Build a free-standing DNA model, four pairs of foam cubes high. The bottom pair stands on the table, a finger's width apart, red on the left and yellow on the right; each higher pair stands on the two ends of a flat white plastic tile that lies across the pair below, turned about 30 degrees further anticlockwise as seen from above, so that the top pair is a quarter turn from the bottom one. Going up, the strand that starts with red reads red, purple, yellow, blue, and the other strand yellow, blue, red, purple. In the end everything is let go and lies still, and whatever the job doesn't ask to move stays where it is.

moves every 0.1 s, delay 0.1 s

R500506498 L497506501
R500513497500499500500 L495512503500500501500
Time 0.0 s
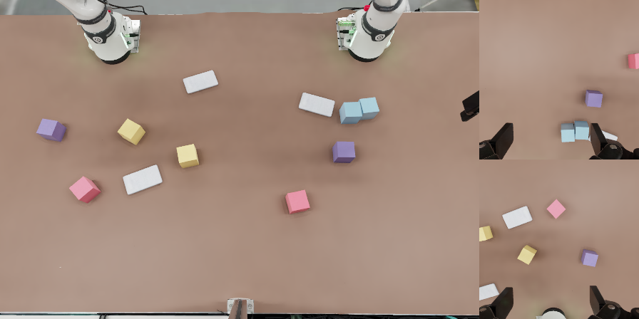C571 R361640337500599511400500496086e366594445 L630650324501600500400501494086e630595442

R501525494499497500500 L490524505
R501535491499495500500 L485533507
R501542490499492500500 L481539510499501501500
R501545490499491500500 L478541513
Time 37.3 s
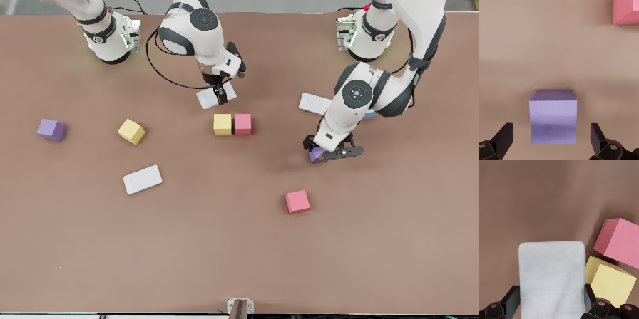C571 R479741392501600499540499408074e393603433 L570747344500600501401500484086e615605422

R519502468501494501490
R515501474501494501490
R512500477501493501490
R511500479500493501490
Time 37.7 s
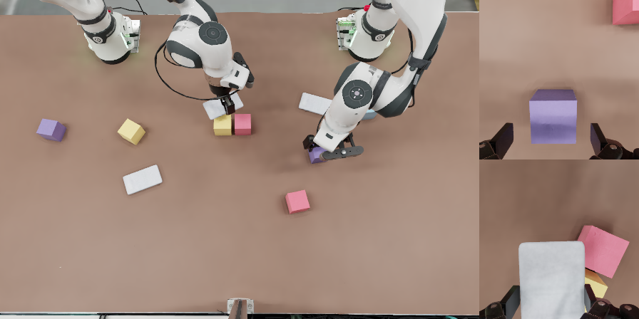C571 R485742383501600500543500410074e396608426 L570747344500600501401500484086e615605422

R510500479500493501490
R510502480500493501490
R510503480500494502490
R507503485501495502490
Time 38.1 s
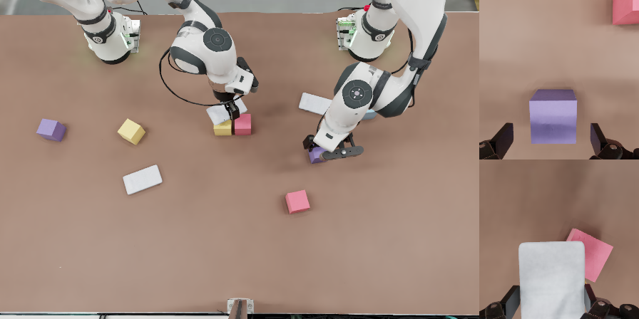C571 R488742378501600500546499411074e398610423 L570747344500600501401500484086e615605422

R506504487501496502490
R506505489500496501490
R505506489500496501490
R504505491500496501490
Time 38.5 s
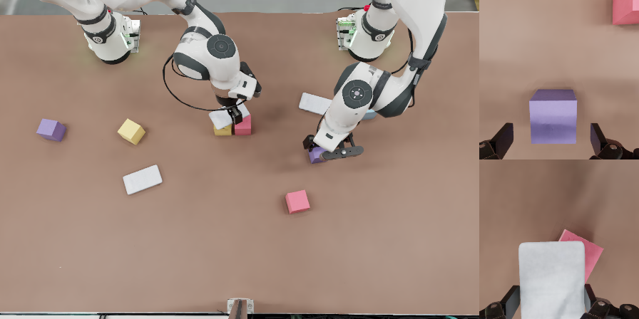C571 R490743375501600500547500412074e399613420 L570747344500600501401500484086e615605422

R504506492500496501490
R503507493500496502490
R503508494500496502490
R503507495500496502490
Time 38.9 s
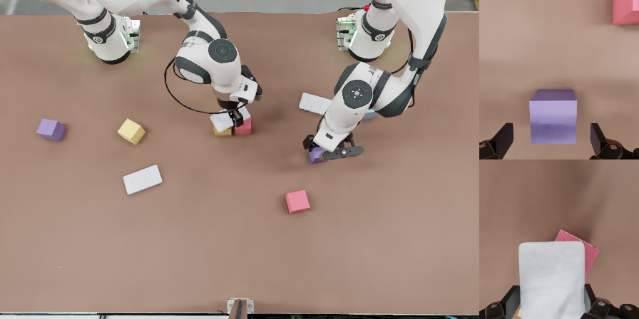C571 R491745373501600501548500412074e400615418 L570747344500600501401500484086e615605422

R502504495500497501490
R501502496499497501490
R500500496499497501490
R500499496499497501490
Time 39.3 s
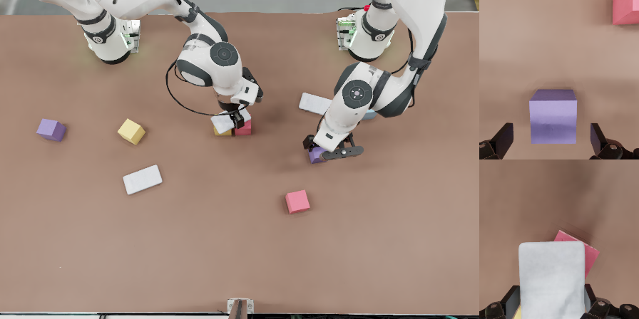C571 R491746373501600501548500412074e401616417 L570747344500600501401500484086e615605422

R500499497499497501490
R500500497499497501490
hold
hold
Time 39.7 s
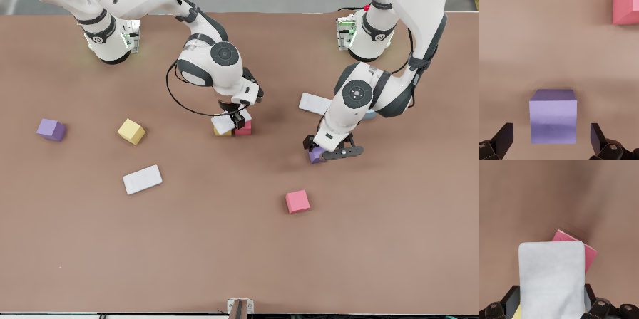C571 R492746372501600500550500413074e401616418 L570747344500600501401500484086e615605422

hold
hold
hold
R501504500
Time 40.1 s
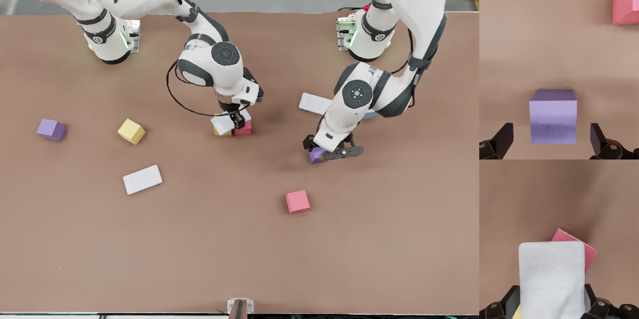C571 R491746372500600500550500414074e401616418 L570747344500600501401500484086e615605422

R502508501
R502511501
R503512501
R503509500
R504505499
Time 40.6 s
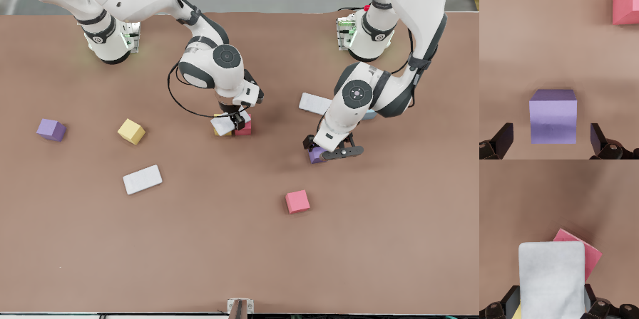C571 R491749372499600500551501414074e402617417 L570747344500600501401500484086e615605422

R504501499
R504500499
R503499500 L499506499
R503500500 L499512497
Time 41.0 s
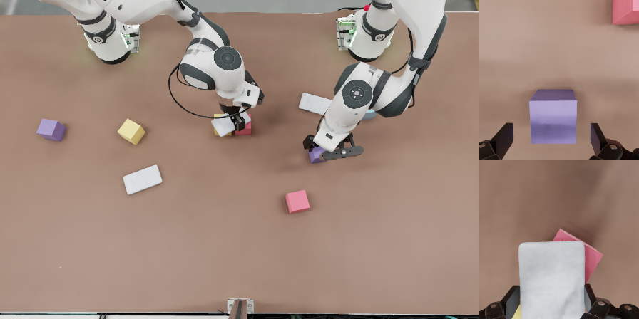C571 R491750372499600500551501414074e403618416 L570747344500600501401500484086e615605422

R502500500 L498520496
L497527495499499501500
L498528495
L498527496
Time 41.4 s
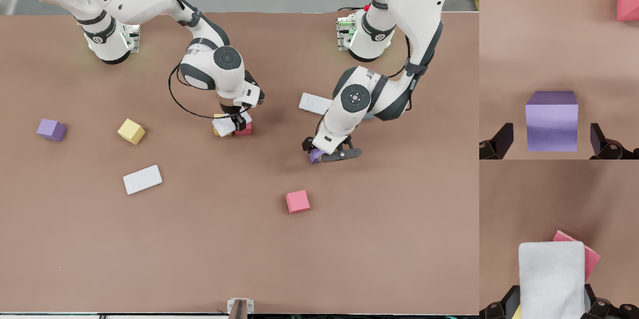C571 R492750372500600500551500414074e403618416 L569752344500600501401500484086e614607419

L499519496
R499501502 L499511496
R499501502500500500514 L500504496498500499460
R499501501500500500513 L500501497498500499460
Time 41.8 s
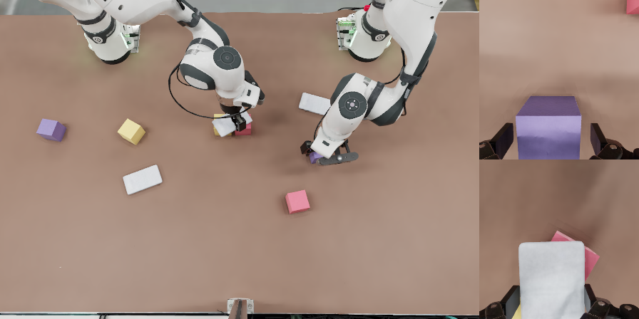C571 R492750372500600500550500414074e403618416 L569758344499600502401499484086e613610415

R499501501500500500513 L501499497498500499460
R499500500500500500509 L501500498498500499460
R499494500 L501500498498500499460
R498487499 L501500498498500499460
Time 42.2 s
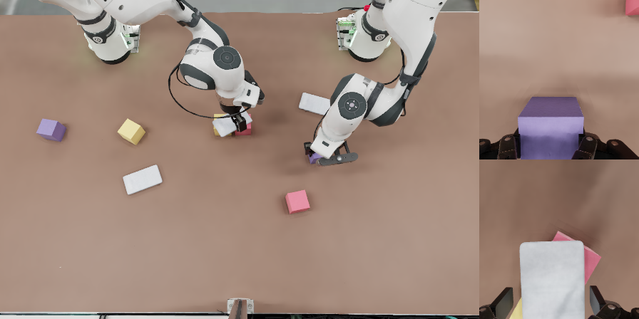C571 R492750372500600500550500414086e403618416 L569758344499600502401499484054e612610415

R492477495 L500493499498499499460
R486468492 L499486500499499499460
R473470486 L493473504
R462476484 L488460507499501500490
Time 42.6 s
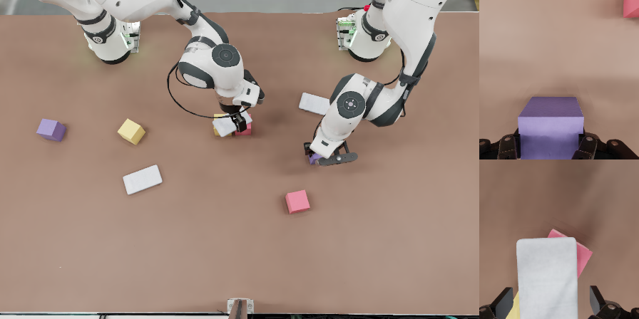C571 R492747370501600498550498413086e401617417 L569758343500600500401500484054e612610415

R466485491504499501500 L490463509
R467491494505499501500 L485459515501503499490
R470493496505499501500 L481459520502504499490
R472493496504499500500 L478460522502505499490
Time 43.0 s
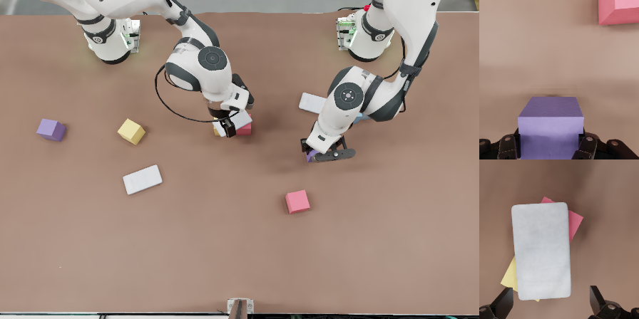C571 R483743363500600497548497412086e397613418 L564749343500600498401499487054e613606420

R467492492504499500500 L472461524502510500490
R463492489504499499500 L468463525502513500490
R471492493503499499500 L477473520502511500490
R469492490503499498500 L474478521502513500490
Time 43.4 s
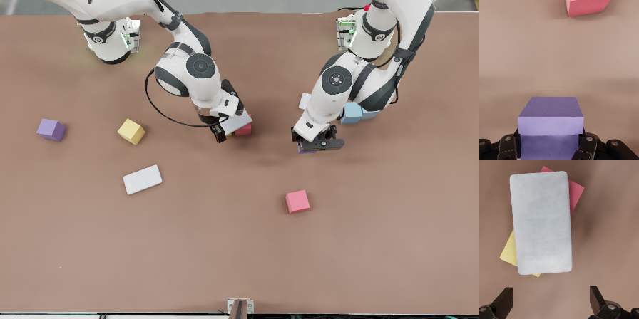C571 R474744359498600498547499412086e393612418 L555740348500600498400500497053e612603425

R468492489503500498500 L472482522503516500490
R463493486503500498500 L466481524503519500490
R459494482503500498500 L463478525503520500490
R458495481 L461479525502521500490
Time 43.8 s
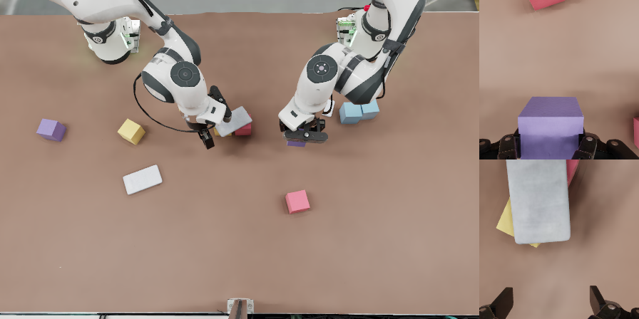C571 R465744353498600498546499411086e389611417 L546736353500600498401500512053e611603428

R458496482502500498500 L461481525502521500490
R459496482 L461486525502521499490
R460496483502501498500 L461490524502521499490
R461496483502501498500 L460494522502522499490
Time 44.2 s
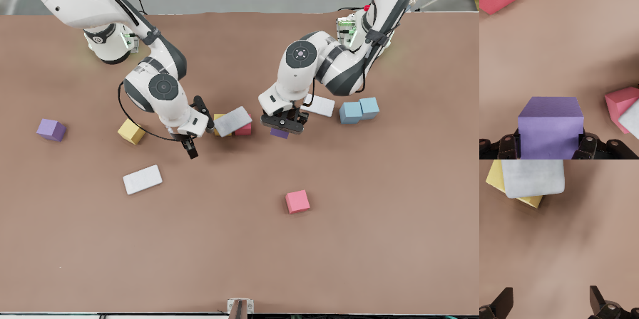C571 R452745346498600498544499410086e385610416 L533732360499600498405499532053e608603429

R461496482502500498500 L459498521502522499490
R461496482502500498500 L458500520502522498490
R461496482502500497500 L457501519502522498490
R462497482502500497500 L462501516502522498490
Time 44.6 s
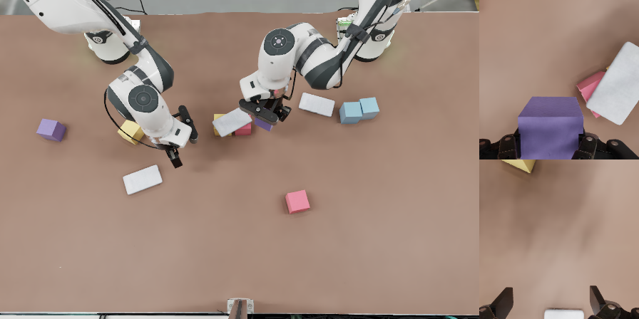C571 R440745338497600498542500409086e381610415 L520731367499600498414500551053e604604429

R462498482502500497500 L467500513502522499490
R462500482502500497500 L475499510502522499490
R464502481502500497500 L480499508502521498490
R467508482502500497500 L482498508502521498490
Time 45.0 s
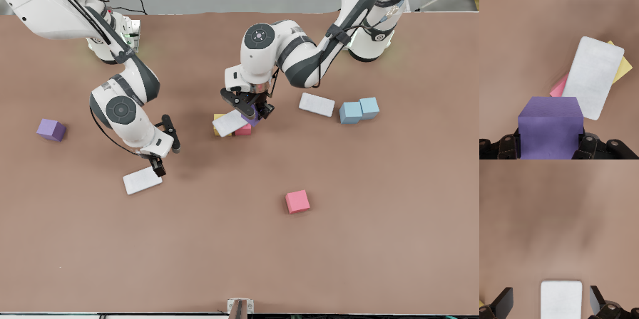C571 R427746331497600498540500408086e377610414 L510732371498600498427500568053e600607426

R470513483502500497500 L482498508502521498490
R478516485503500496500 L481499509502520499490
R484517487503500496500 L481500509502518499490
R489515488502500496500 L482503509502513499490
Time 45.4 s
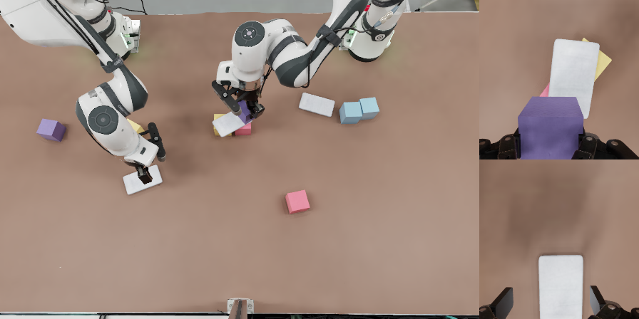C571 R417749327497600498538500407086e374611412 L505732373499600499441500581053e598609425

R492514487502500497500 L483506508502509498490
R492513488502500497500 L487509507502506498490
R492513487502499497500 L489511505502504498490
R493514488501499497500 L493508503501503499490
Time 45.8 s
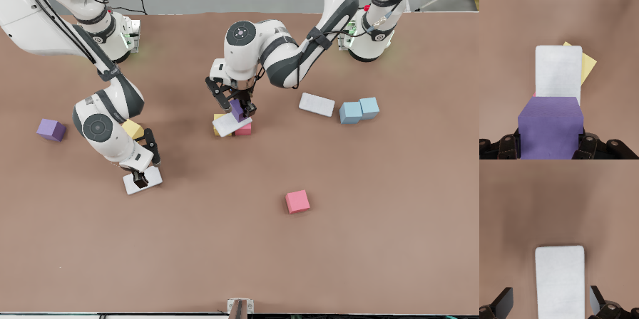C571 R413753325498600499536500407086e373614409 L500734376499600499448500585053e596611423

R493515488501498497500 L496504501
R496512490501498498500 L498500499
R497511491501498498500 L498497499
R498510492501497498500 L498496499
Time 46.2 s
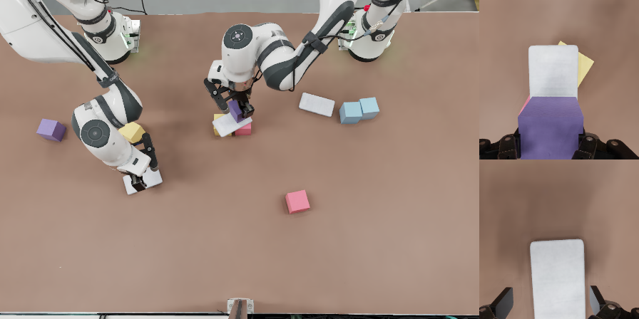C571 R411757323498600499534500406086e373616406 L499736376500600500449500586053e595612422

R498510492501497498500 L499497499
R498509493501497499500
R498509493501497499500
R499510492500497499500 L501500502
